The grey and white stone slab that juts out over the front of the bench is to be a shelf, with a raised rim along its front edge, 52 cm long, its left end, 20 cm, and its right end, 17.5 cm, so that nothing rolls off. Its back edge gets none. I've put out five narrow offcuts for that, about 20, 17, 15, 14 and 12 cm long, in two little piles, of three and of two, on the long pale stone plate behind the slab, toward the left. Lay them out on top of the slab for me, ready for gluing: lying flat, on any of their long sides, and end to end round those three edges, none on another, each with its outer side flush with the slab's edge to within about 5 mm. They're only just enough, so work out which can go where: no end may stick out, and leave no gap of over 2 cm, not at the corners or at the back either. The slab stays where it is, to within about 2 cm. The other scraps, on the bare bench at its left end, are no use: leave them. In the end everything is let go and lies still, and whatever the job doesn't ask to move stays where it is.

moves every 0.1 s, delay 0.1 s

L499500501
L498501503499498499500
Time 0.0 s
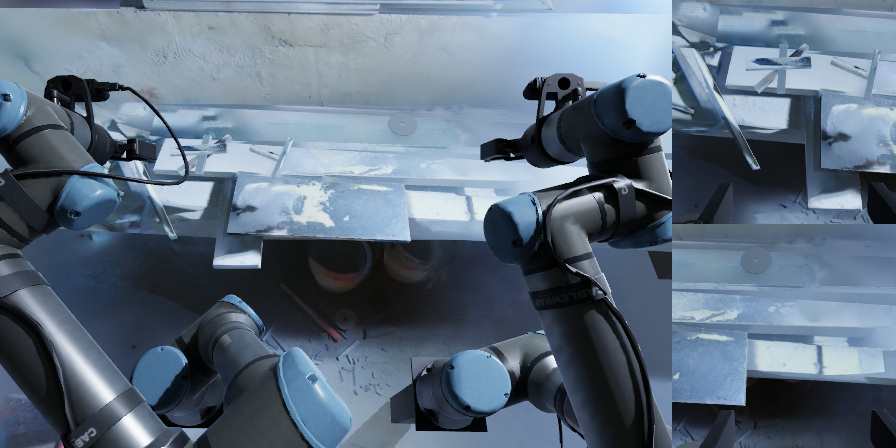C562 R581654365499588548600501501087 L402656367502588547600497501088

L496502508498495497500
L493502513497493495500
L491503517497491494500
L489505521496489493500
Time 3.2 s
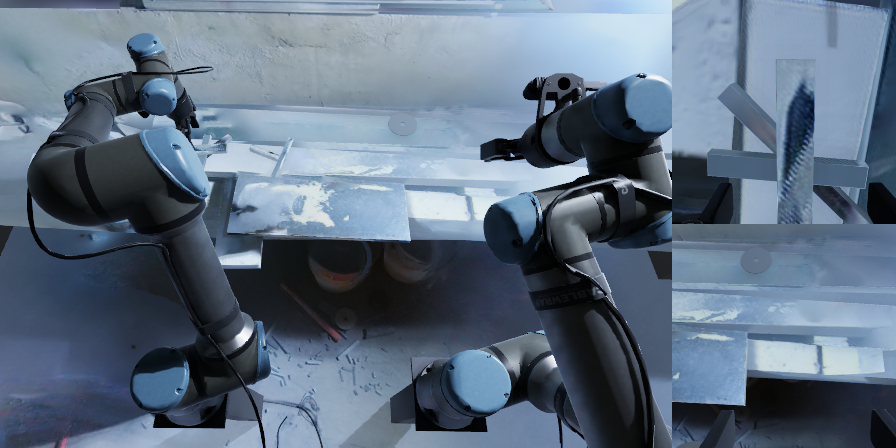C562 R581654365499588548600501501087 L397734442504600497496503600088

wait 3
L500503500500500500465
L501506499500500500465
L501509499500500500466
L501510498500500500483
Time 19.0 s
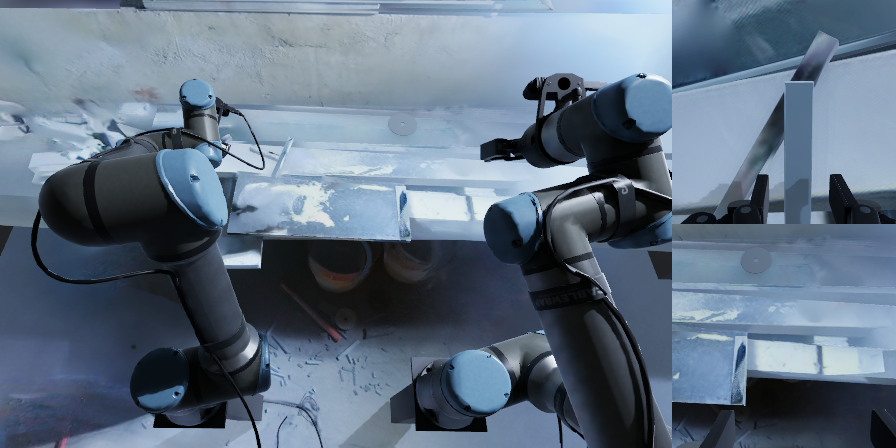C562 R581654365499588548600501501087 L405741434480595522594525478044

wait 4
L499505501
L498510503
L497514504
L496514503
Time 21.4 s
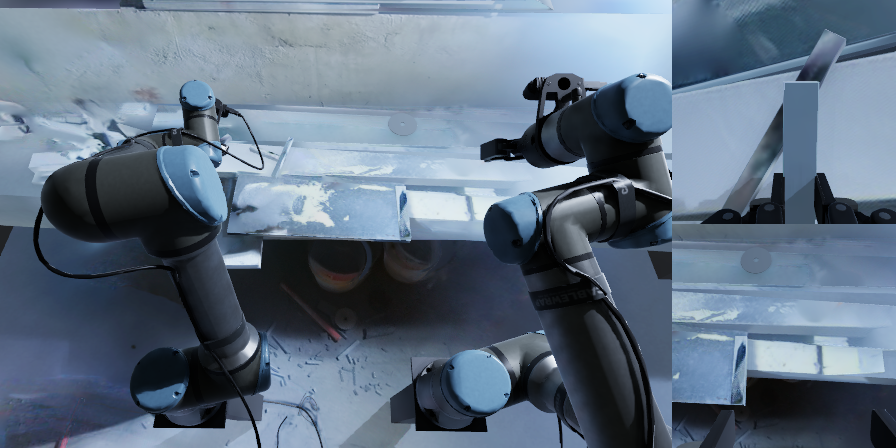C562 R581654365499588548600501501087 L404741435480596522594525477022

L517466487497514500490
L508485494499506500490
hold
hold
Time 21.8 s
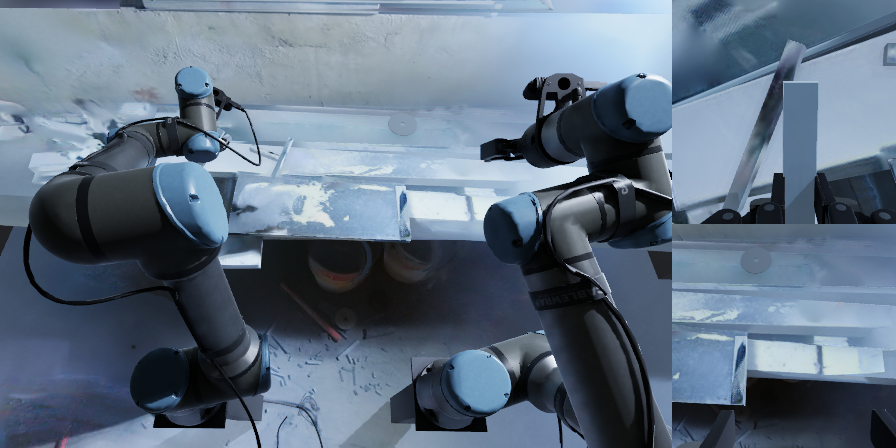C562 R581654365499588548600501501087 L409731432483596521590524464022

hold
hold
L507500498499503500490
L528504489497510500490
L556509476494521500490
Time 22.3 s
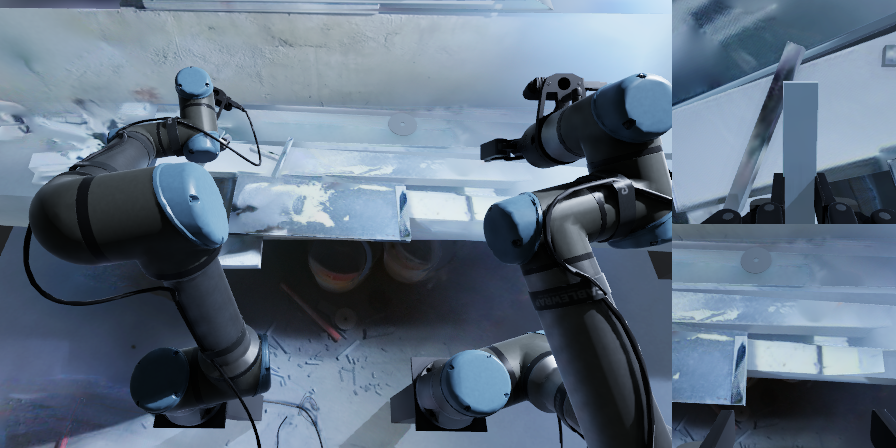C562 R581654365499588548600501501087 L410731431483596521589524462022

L582514460491532500490
L596517446490540499490
L603519431489545499490
L600519421488547499490
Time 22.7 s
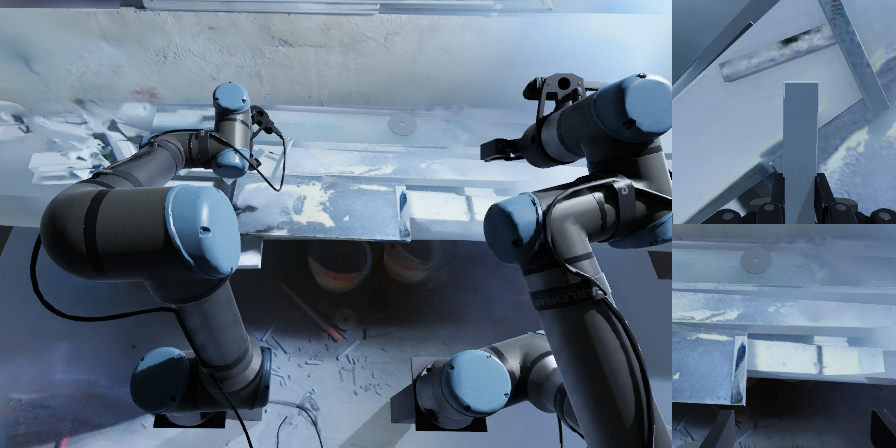C562 R581654365499588548600501501087 L440736417492598516567517428022

L592519414488547500490
L578517415490543500490
L562515421492538499490
L544511437493530499490
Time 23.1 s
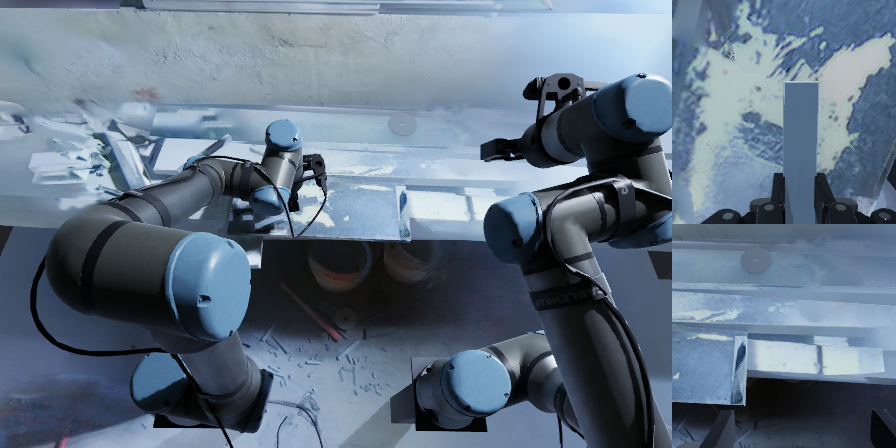C562 R581654365499588548600501501087 L476743385499600504511504401022

L526507459495519499490
L511503482498508500490
L502501495
hold
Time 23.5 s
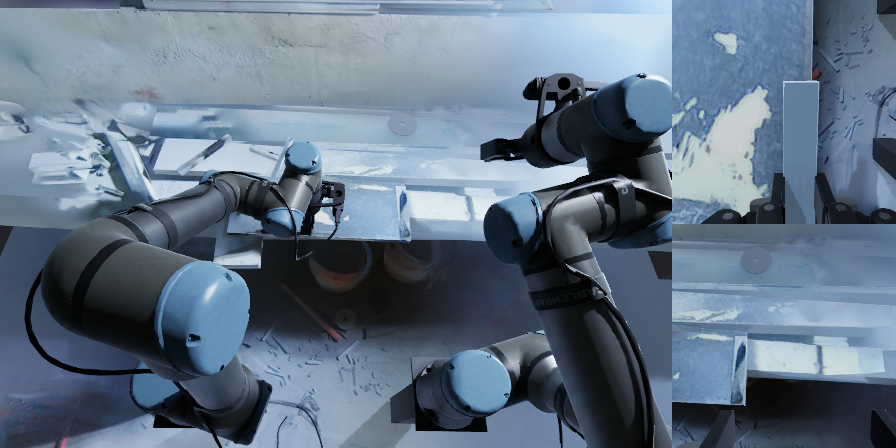C562 R581654365499588548600501501087 L482745375500600500494500400022

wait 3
L500502500
L500505500
L500508500
L500509500
L500509500
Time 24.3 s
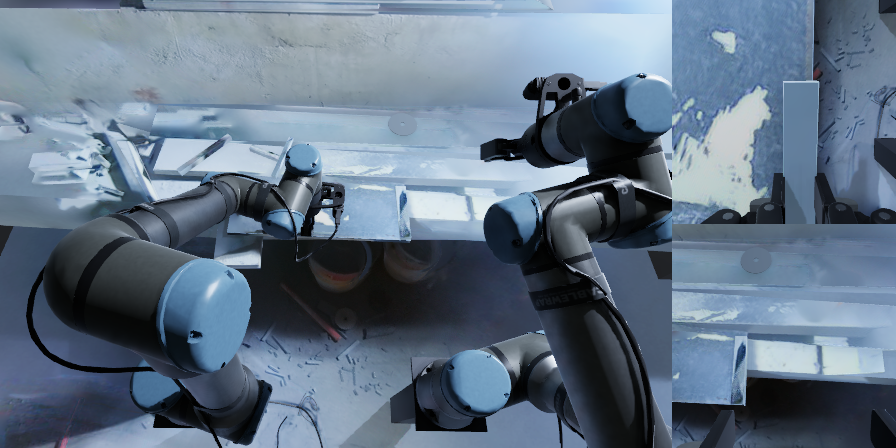C562 R581654365499588548600501501087 L482747375500600500494500400022

L500509500
L500508499
L500506499
L500503499
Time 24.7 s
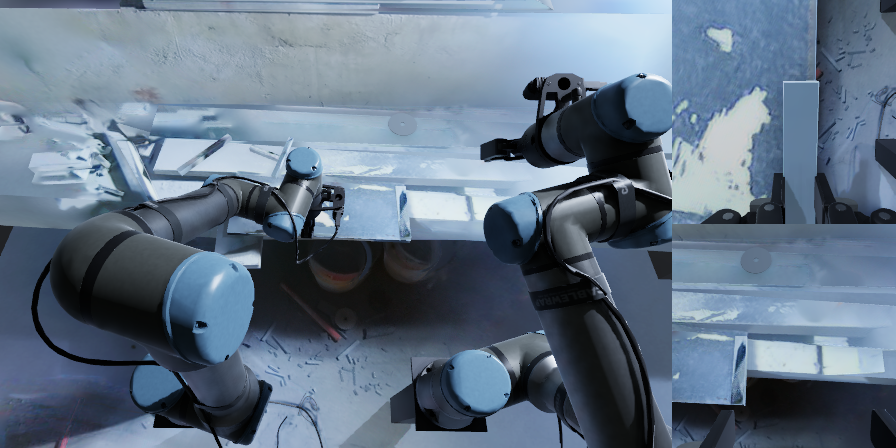C562 R581654365499588548600501501087 L482749375500600500494500400022

L500502500
L500501500500500500516
L500501500500500500516
L500501500500500500516
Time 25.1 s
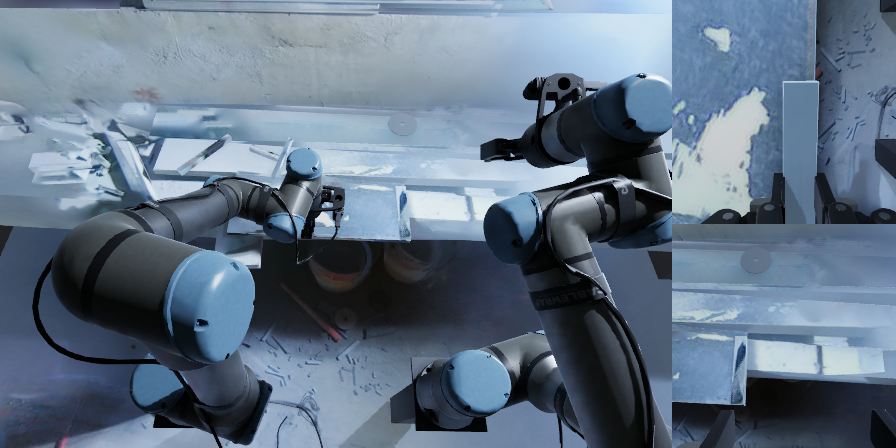C562 R581654365499588548600501501087 L482750375500600500494500400026

L500500500500500500508
L500496500
L500492500
L500480500
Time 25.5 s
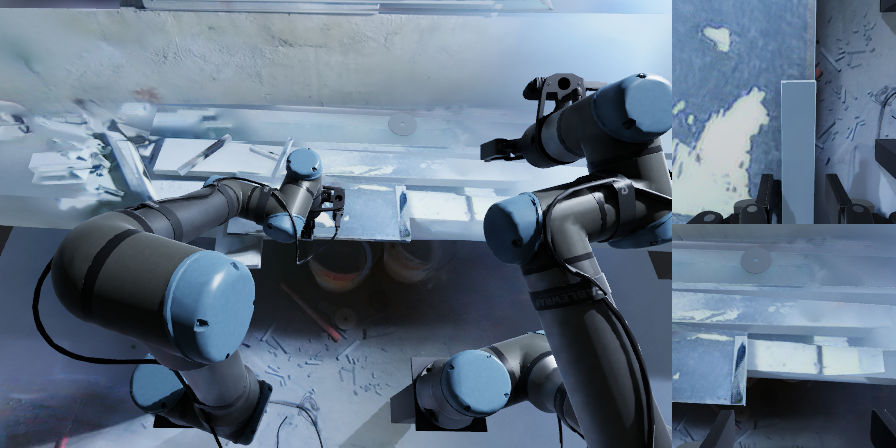C562 R581654365499588548600501501087 L482749374500600500494500400038

L500470501
L491457509500492500500
L482452517500484500500
L484466515500486500500
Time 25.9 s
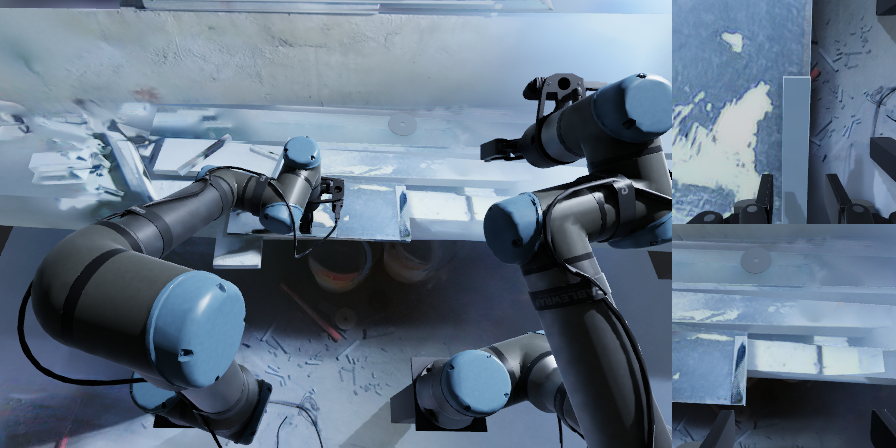C562 R581654365499588548600501501087 L481738376500600499500499400038

L493485507501494500500
hold
hold
hold
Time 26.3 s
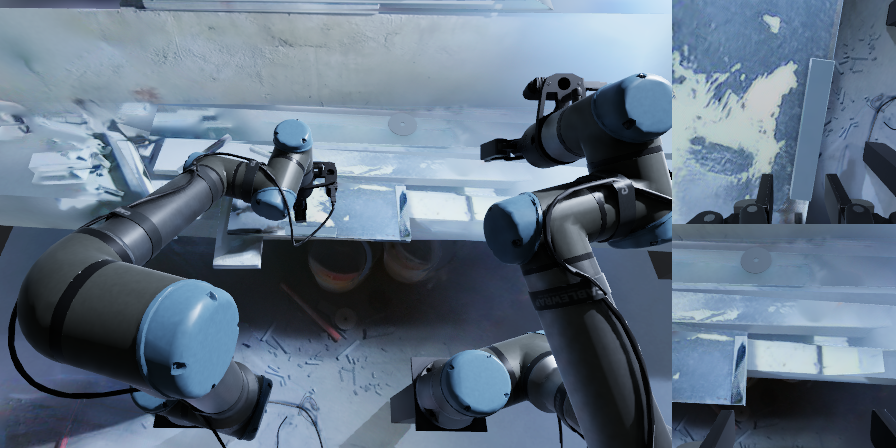C562 R581654365499588548600501501087 L477732378500600500508500400038

hold
L494499512500497500500
L476500543500490500500
L447502584500479500500
L413506615500471500500
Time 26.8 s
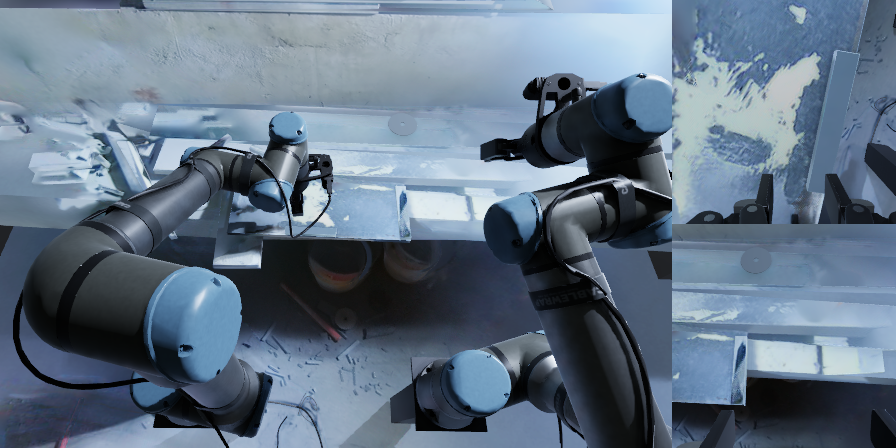C562 R581654365499588548600501501087 L472732387500600500516500401038

L434506581500479500500
L415510581500477500500
L393515582499474500500
L403513573500477500500
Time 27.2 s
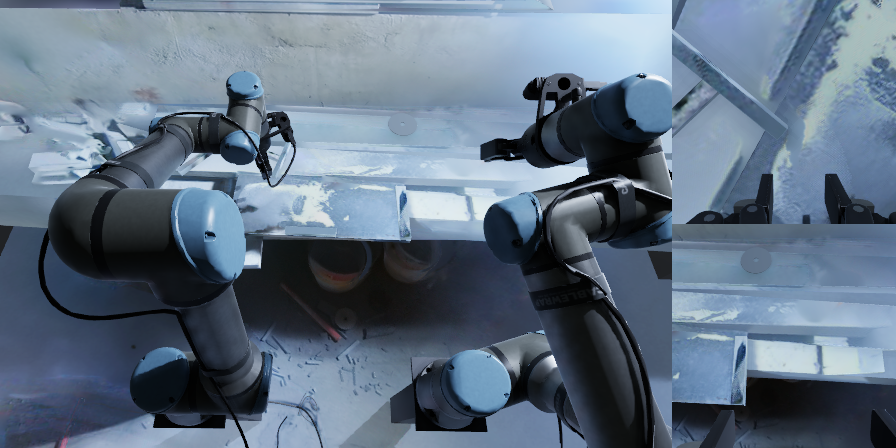C562 R581654365499588548600501501087 L443735419500600500545500411038

L406516554500480500500
L412516541500481500500
L407516542500481500500
L458508517500492500500
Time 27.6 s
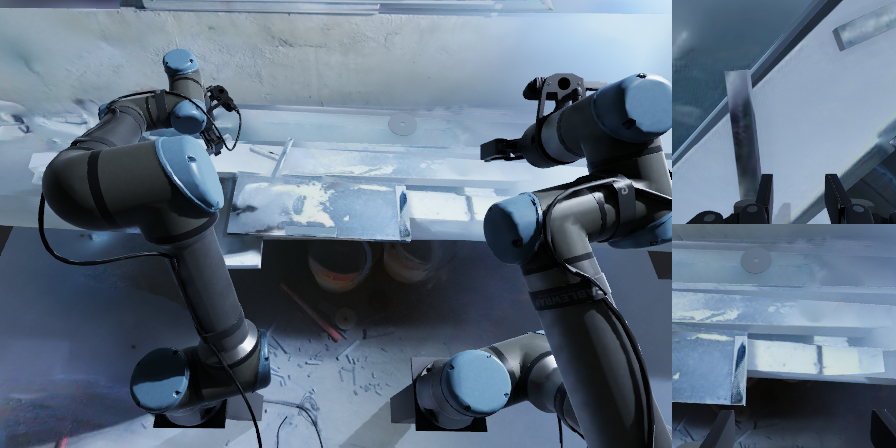C562 R581654365499588548600501501087 L405740440500600500568500427038

L489503504
hold
hold
hold
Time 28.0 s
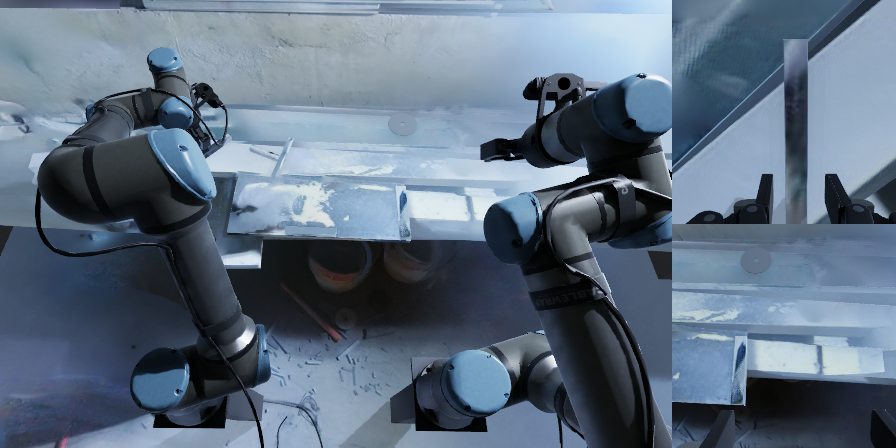C562 R581654365499588548600501501087 L399742442500600500571500430038

L500506500499500499500
L499512500
L499512500
L499512501
L500514500
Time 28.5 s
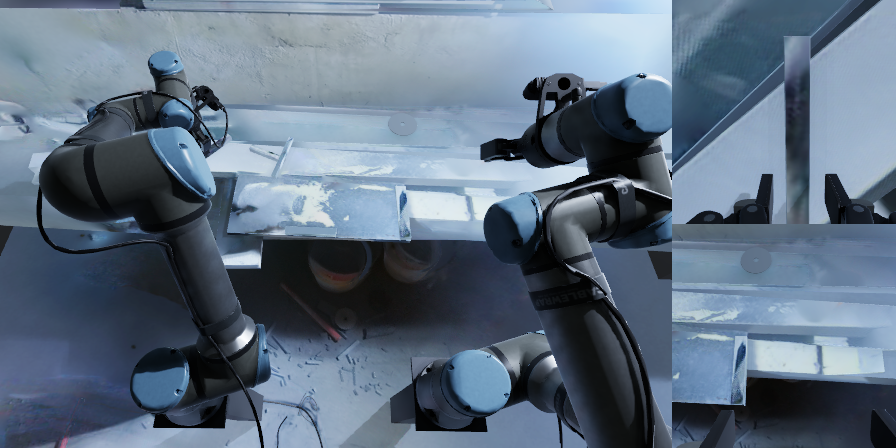C562 R581654365499588548600501501087 L399745442501600500571499430038

L500515500
L500512499
L500510500
L500508500
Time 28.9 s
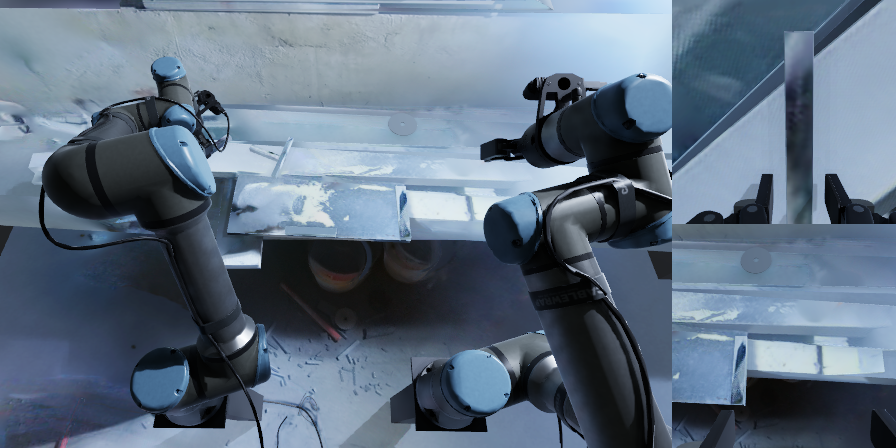C562 R581654365499588548600501501087 L399749442501600500571499430038

L500506500
L500503500500500500463
L500503499500500500463
L500502500500500500465
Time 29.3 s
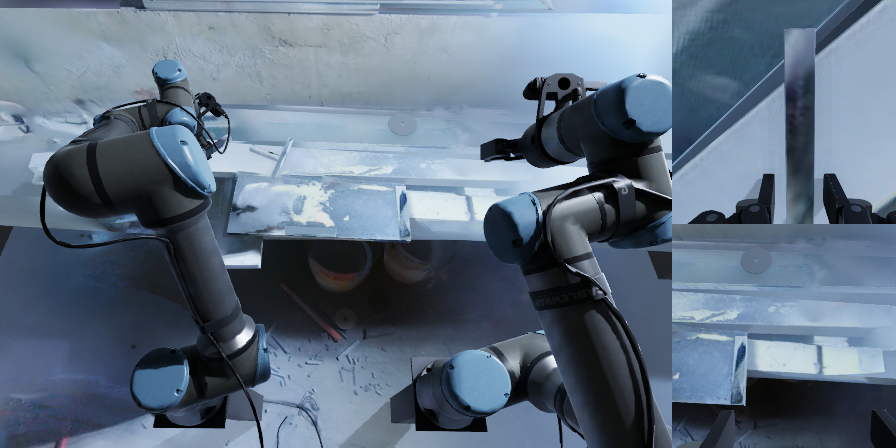C562 R581654365499588548600501501087 L399751442501600500571499430028

L500501500500500500481
L500501500500500500482
L500501499500500500482
L500497499
L500493499
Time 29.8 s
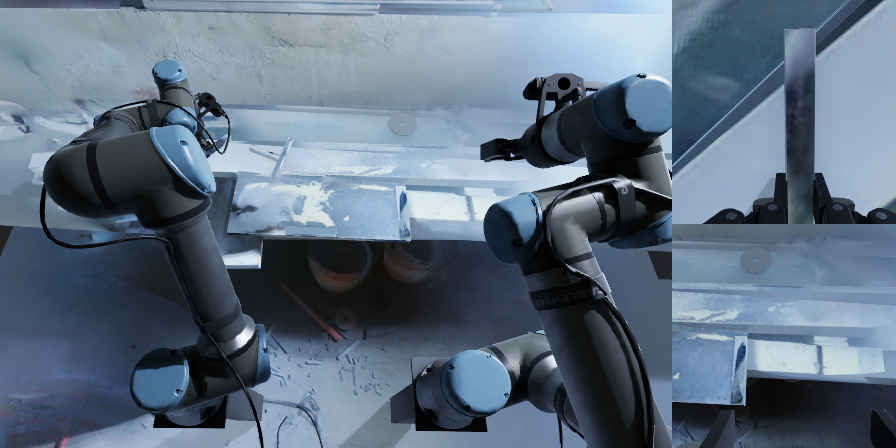C562 R581654365499588548600501501087 L399751442501600500571500430019

L500480500
L500469502
L506457491500492500490
L512452481500484500490
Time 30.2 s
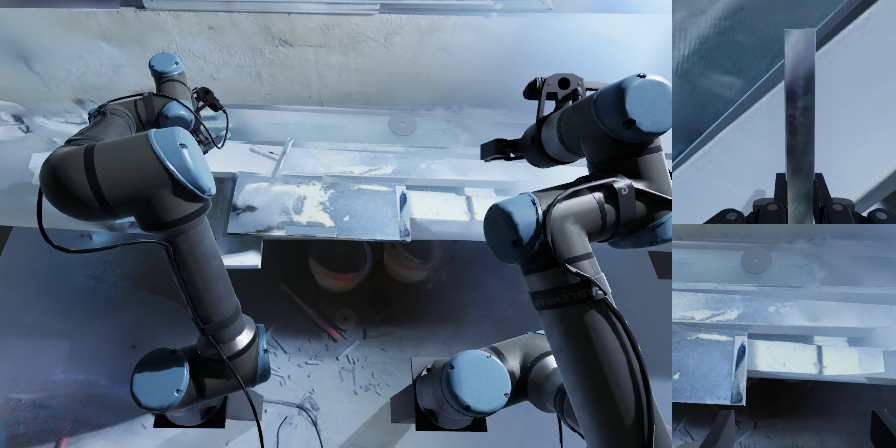C562 R581654365499588548600501501087 L399744442501600500572499430019

L511466483500485500490
L505485493500494500490
hold
hold
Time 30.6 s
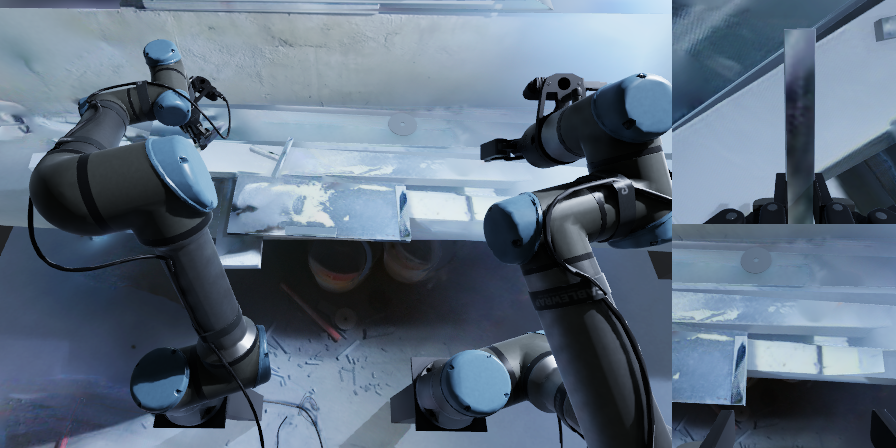C562 R581654365499588548600501501087 L402733437501600500580499440019

hold
hold
L502501498500498500490
L508503490500495500490
L516507479500489500490
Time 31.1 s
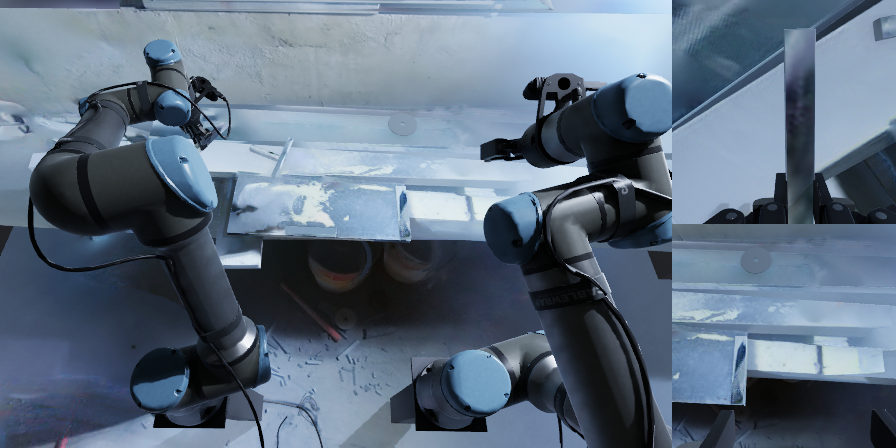C562 R581654365499588548600501501087 L402734437501600499581499441019

L524509468501485500490
L529511460501481500490
L532513453501479500490
L533514449500477500490
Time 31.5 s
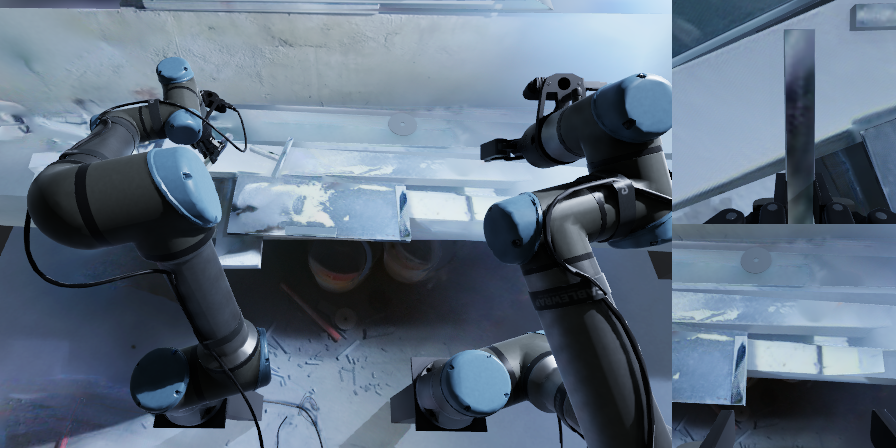C562 R581654365499588548600501501087 L411738425501600500591499458019

L531515448500477501490
L528514450500479501490
L523513455500482501490
L518510464500486500490
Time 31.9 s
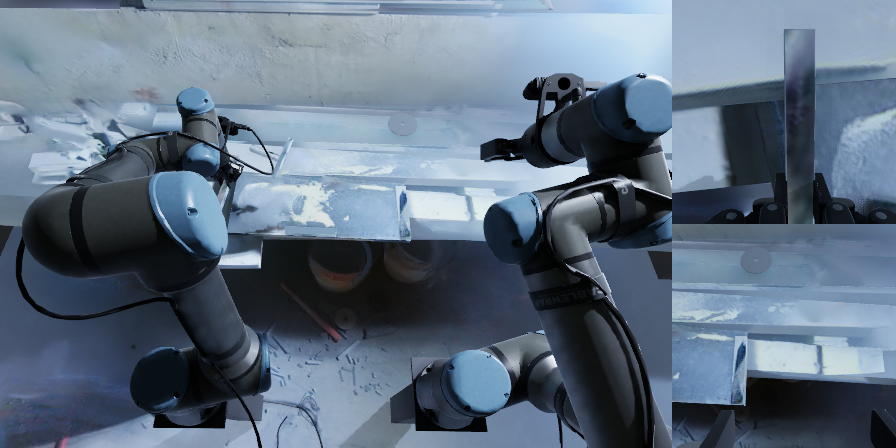C562 R581654365499588548600501501087 L423743407500600500599500484019

L511506477500491500490
L505502490501496500490
L501500498
hold
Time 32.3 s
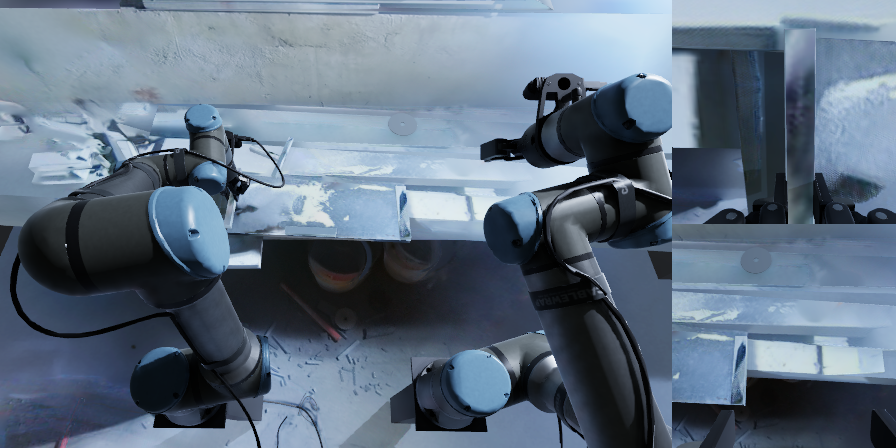C562 R581654365499588548600501501087 L427745399500600500600500495019

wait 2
L500502500
L500506500
L501508499
L501510499
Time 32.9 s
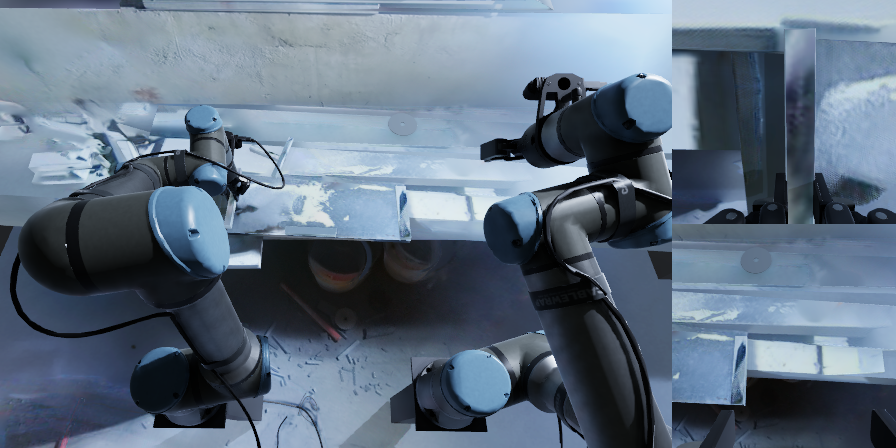C562 R581654365499588548600501501087 L427746399500600501600500495019

L500509499
L500510500
L500507500
L500506500
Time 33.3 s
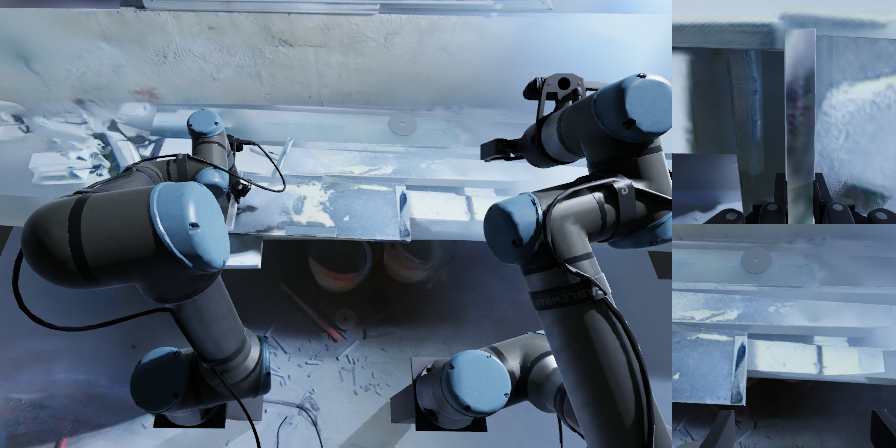C562 R581654365499588548600501501087 L427749399500600501600500495019

L500503499
L500503499
L500502499499500500515
L500501500500500500515
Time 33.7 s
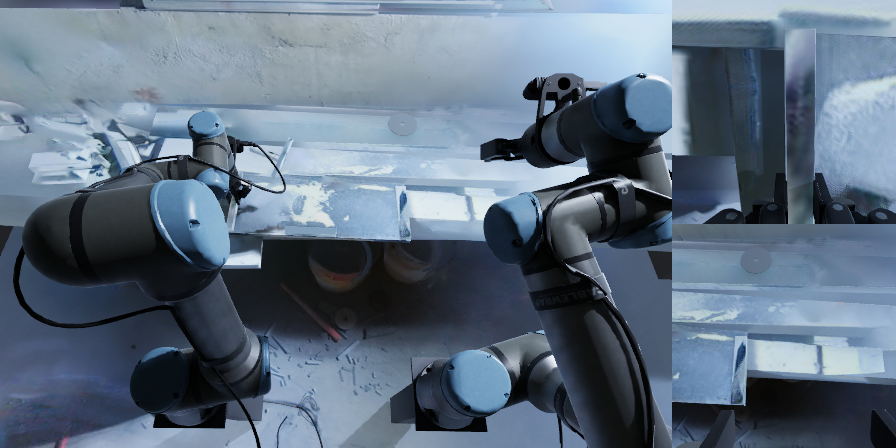C562 R581654365499588548600501501087 L427750399500600501600500495019

L500501500500500500515
L500500501500500500507
L500496499
L500492500
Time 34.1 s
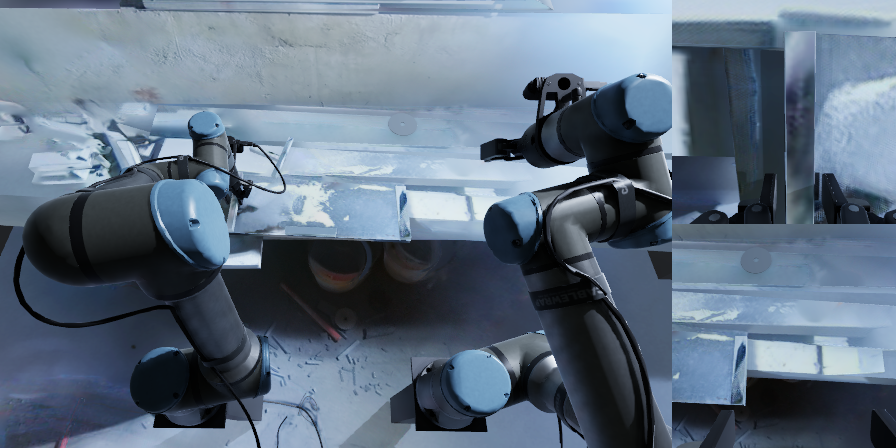C562 R581654365499588548600501501087 L427750399500600500600500495034

L500480500
L499471501
L508458510500508500500
L516453519500516500500
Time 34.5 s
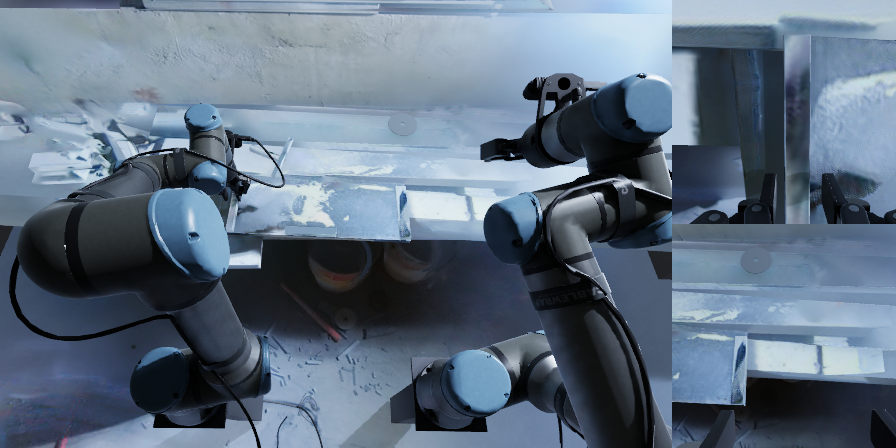C562 R581654365499588548600501501087 L427743399500600500600500494034

L514466517501514500500
L505485506501506500500
L500499500
hold
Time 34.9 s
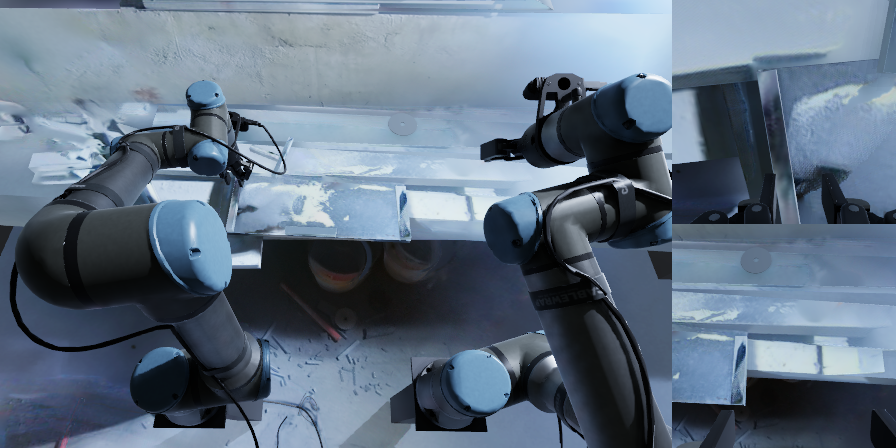C562 R581654365499588548600501501087 L431733404500600500598500481034

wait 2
L505501508
L519502529500503500500
L539504554500505499500
L558509571500507499500
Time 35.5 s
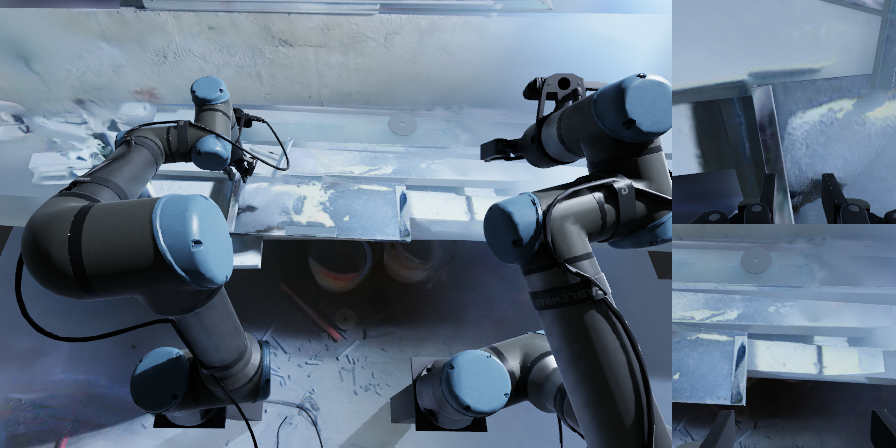C562 R581654365499588548600501501087 L435733410500600500598500479034

L568515571500507499500
L566519560499507500500
L548515538499505500500
L523508517
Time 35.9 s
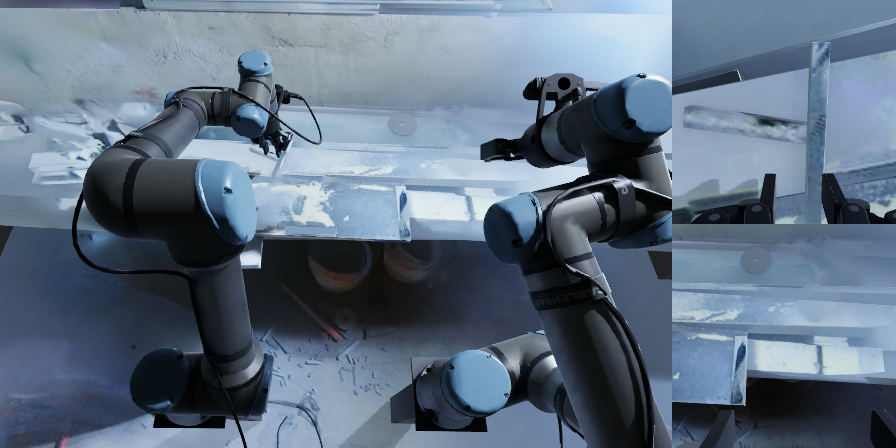C562 R581654365499588548600501501087 L457738434501600500596499471034

L506503503
L500501500
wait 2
L500507500
L500512500
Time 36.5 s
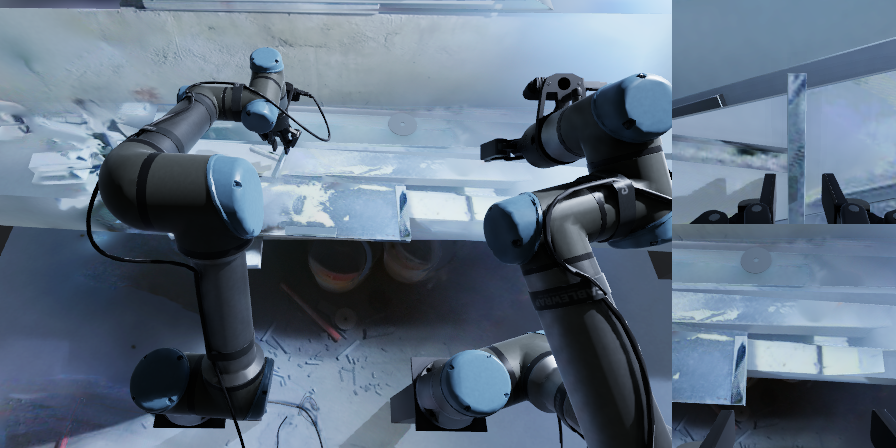C562 R581654365499588548600501501087 L460739437501600500595499470034

L500512500
L500512500
L500514500
L500514499
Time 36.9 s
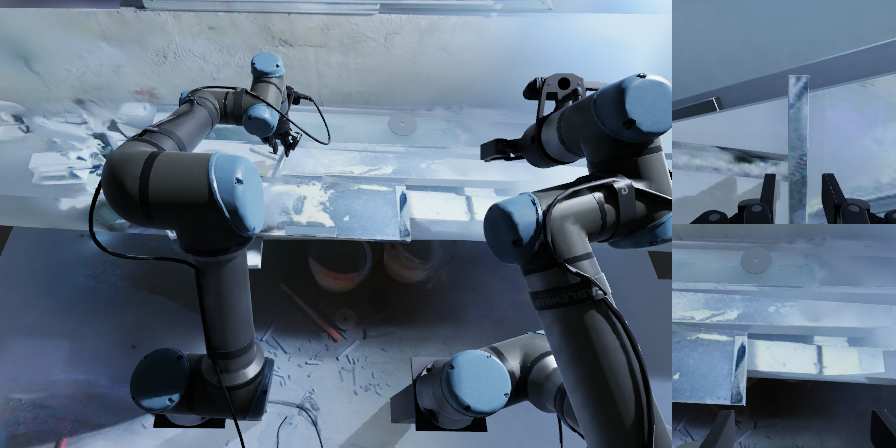C562 R581654365499588548600501501087 L460743437501600500595499470034

L500511499
L500507499
L500506499
L500504499500500500467
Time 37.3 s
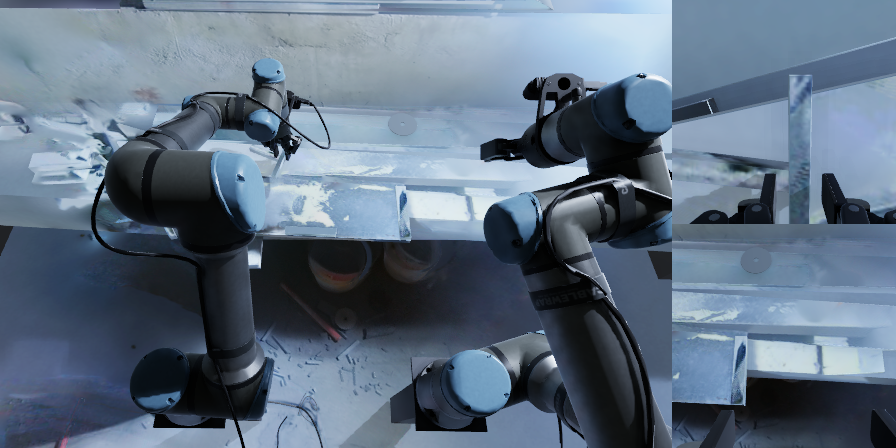C562 R581654365499588548600501501087 L460747437501600500595499470034

L500503500500500500467
L500502500500500500469
L500501500500500500485
L500501500500500500486
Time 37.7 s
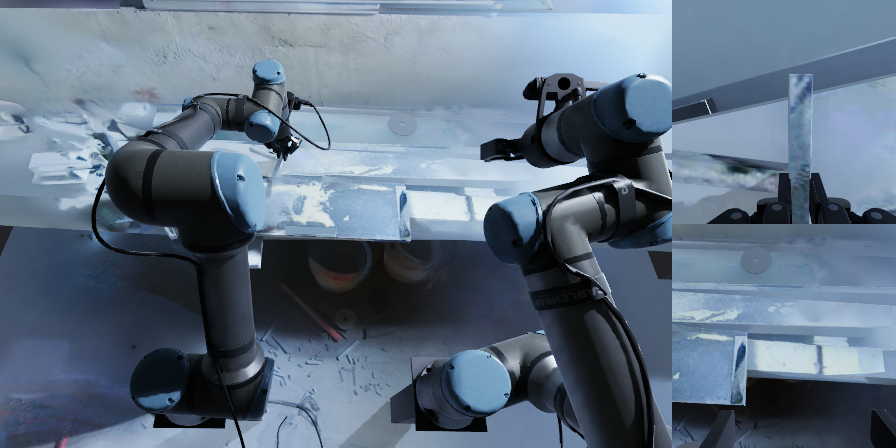C562 R581654365499588548600501501087 L460747437501600500595499470015

L500500500500500500486
L500496500500500500486
L500492499
L500480499
L500468501
L508456493501508500490
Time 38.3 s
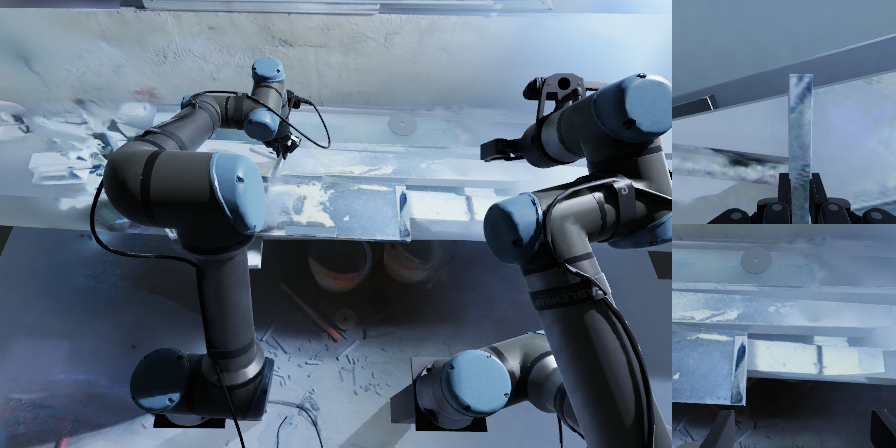C562 R581654365499588548600501501087 L460744436501600499595499470015

L516450483501516500490
L514465485501514500490
L506484493500506500490
hold
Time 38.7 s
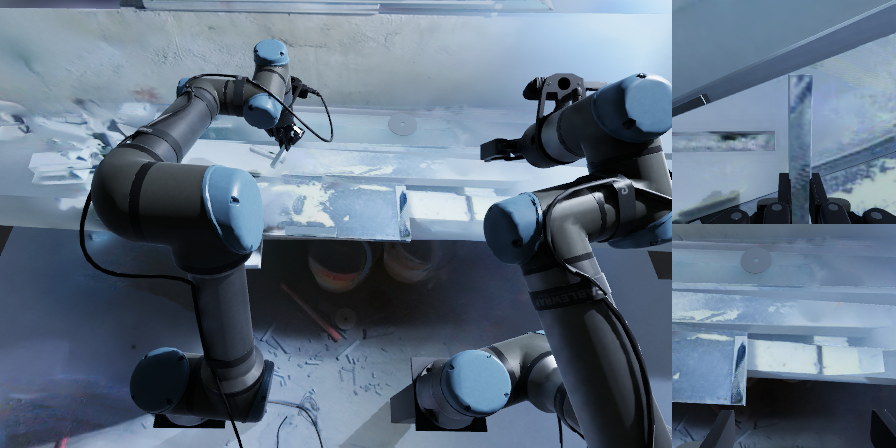C562 R581654365499588548600501501087 L464730432501600500590499457015

hold
hold
hold
L508501495500504500490
L531506480500514500490
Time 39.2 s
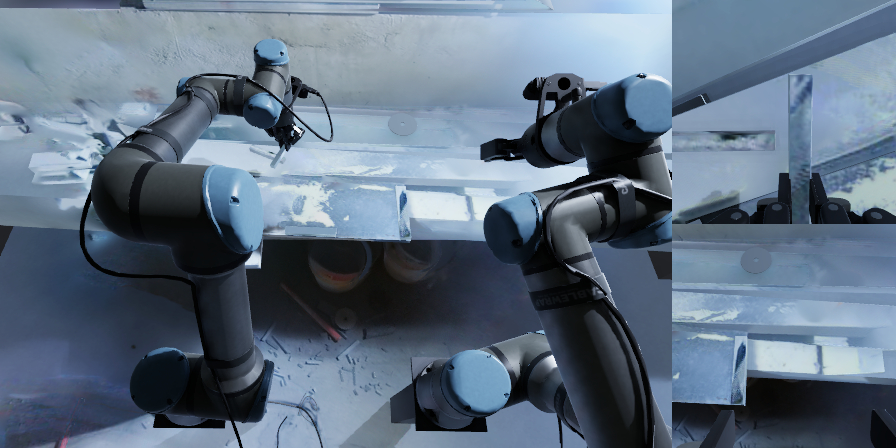C562 R581654365499588548600501501087 L464730432501600500590499457015

L562512457500528500490
L586516434501541500490
L596519414501550500490
L595521400501554500490
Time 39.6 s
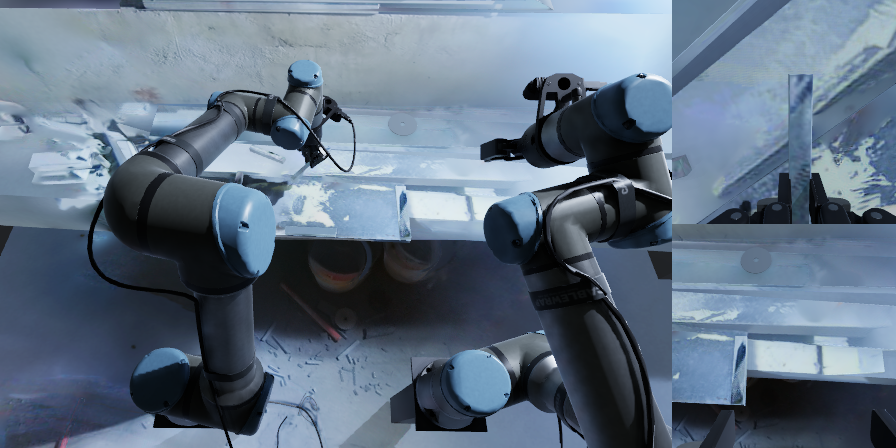C562 R581654365499588548600501501087 L488735416501600500568499427015

L584520395500553501490
L567518400500548501490
L548514417500539500490
L528509445501526500490
